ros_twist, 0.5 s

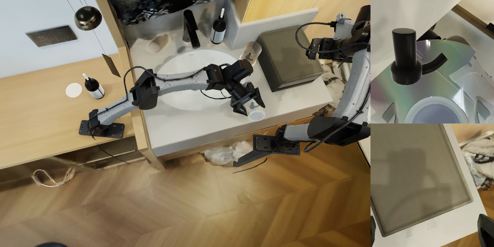R 275 -446 321, 48 0 -88, -1 -100 0, 98. L 99 -251 171, -46 -76 -45, 31 -62 72, 68. Camera -237 13 980, 30 1 -95, 8 -100 2

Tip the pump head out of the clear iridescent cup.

right_twist: {linear: {x: 0.000, y: 0.000, z: 0.000}, angular: {x: 0.00, y: 0.00, z: 0.00}}
right_gripper: {position: 0.098}
left_twist: {linear: {x: -0.019, y: -0.002, z: 0.003}, angular: {x: 0.00, y: 0.04, z: 0.01}}
left_gripper: {position: 0.028}
